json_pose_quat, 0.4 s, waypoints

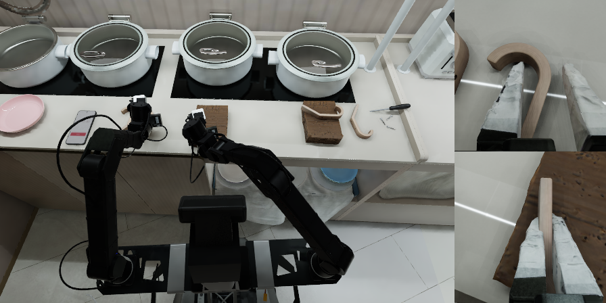R 464 71 55, 82 21 -54, 24 -97 -1, 10. L 567 275 22, 85 5 -53, 7 -100 1, 32. Camera -94 -30 834, 50 0 -86, -3 -100 -2
{"right": {"position": [0.464, 0.071, 0.055], "rotation": [0.061, -0.870, -0.105, -0.478], "gripper": 0.010}, "left": {"position": [0.567, 0.275, 0.022], "rotation": [0.014, -0.874, -0.030, -0.484], "gripper": 0.032}}

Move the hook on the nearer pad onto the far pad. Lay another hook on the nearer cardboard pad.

{"right": {"rotation": [0.063, -0.870, -0.105, -0.478], "gripper": 0.000}, "left": {"position": [0.567, 0.275, 0.016], "rotation": [0.014, -0.876, -0.030, -0.482], "gripper": 0.000}}
